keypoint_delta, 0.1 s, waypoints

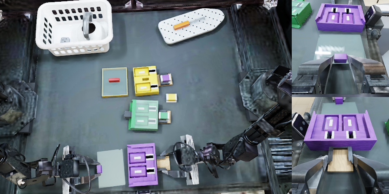R 62 813 63, -84 54 -7, -7 1 100, 46. L -160 810 43, 82 57 8, 11 -2 -99, 25. Camera 831, 0 94 34, 100 0 0

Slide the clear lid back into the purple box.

R501501501496499543502498452 L499493500497501526503500476
